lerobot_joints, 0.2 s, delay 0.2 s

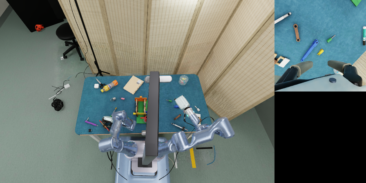R joints 18 -33 14 -124 96 -60 148, 366 -304 271, 33 -4 -94, 80 55 25, 30, tips -6 70 133, -4 123 141, -12 86 85, -30 86 81, -49 91 78. L joints -86 -117 10 -69 111 -95 245, 249 367 27, -50 50 -71, 71 71 0, 25, tips -8 71 134, -6 121 141, 5 86 85, 23 87 81, 41 93 78. Camera -154 43 1403, 49 1 -87, -1 -100 -1
{"right_j1.pos": 18.3, "right_j2.pos": -32.9, "right_j3.pos": 13.6, "right_j4.pos": -124.3, "right_j5.pos": 96.1, "right_j6.pos": -60.4, "right_j7.pos": 147.8, "right_grip.pos": 30, "right_thumb_x.pos": -5.8, "right_thumb_y.pos": 70.5, "right_thumb_z.pos": 133.4, "right_index_x.pos": -4.4, "right_index_y.pos": 123.2, "right_index_z.pos": 140.8, "right_middle_x.pos": -12.2, "right_middle_y.pos": 85.8, "right_middle_z.pos": 85.3, "right_ring_x.pos": -30.1, "right_ring_y.pos": 85.6, "right_ring_z.pos": 80.7, "right_little_x.pos": -49.2, "right_little_y.pos": 90.8, "right_little_z.pos": 78.0, "left_j1.pos": -86.3, "left_j2.pos": -116.7, "left_j3.pos": 9.6, "left_j4.pos": -69.1, "left_j5.pos": 110.8, "left_j6.pos": -95.0, "left_j7.pos": 244.8, "left_grip.pos": 25, "left_thumb_x.pos": -8.0, "left_thumb_y.pos": 71.2, "left_thumb_z.pos": 133.9, "left_index_x.pos": -6.1, "left_index_y.pos": 120.6, "left_index_z.pos": 141.4, "left_middle_x.pos": 4.7, "left_middle_y.pos": 85.7, "left_middle_z.pos": 85.4, "left_ring_x.pos": 22.6, "left_ring_y.pos": 86.9, "left_ring_z.pos": 81.1, "left_little_x.pos": 41.1, "left_little_y.pos": 93.4, "left_little_z.pos": 78.4}

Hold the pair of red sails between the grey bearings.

{"right_j1.pos": 18.3, "right_j2.pos": -32.9, "right_j3.pos": 13.6, "right_j4.pos": -124.3, "right_j5.pos": 96.1, "right_j6.pos": -60.4, "right_j7.pos": 147.8, "right_grip.pos": 33, "right_thumb_x.pos": -5.8, "right_thumb_y.pos": 71.2, "right_thumb_z.pos": 133.3, "right_index_x.pos": -4.4, "right_index_y.pos": 122.6, "right_index_z.pos": 140.6, "right_middle_x.pos": -12.2, "right_middle_y.pos": 85.8, "right_middle_z.pos": 85.3, "right_ring_x.pos": -30.1, "right_ring_y.pos": 85.5, "right_ring_z.pos": 80.8, "right_little_x.pos": -49.1, "right_little_y.pos": 90.8, "right_little_z.pos": 77.9, "left_j1.pos": -89.2, "left_j2.pos": -109.7, "left_j3.pos": 7.3, "left_j4.pos": -79.8, "left_j5.pos": 109.1, "left_j6.pos": -97.8, "left_j7.pos": 242.0, "left_grip.pos": 0, "left_thumb_x.pos": -8.0, "left_thumb_y.pos": 71.2, "left_thumb_z.pos": 134.0, "left_index_x.pos": -6.0, "left_index_y.pos": 120.3, "left_index_z.pos": 141.3, "left_middle_x.pos": 4.7, "left_middle_y.pos": 85.7, "left_middle_z.pos": 85.5, "left_ring_x.pos": 22.6, "left_ring_y.pos": 86.9, "left_ring_z.pos": 81.1, "left_little_x.pos": 41.1, "left_little_y.pos": 93.4, "left_little_z.pos": 78.4}
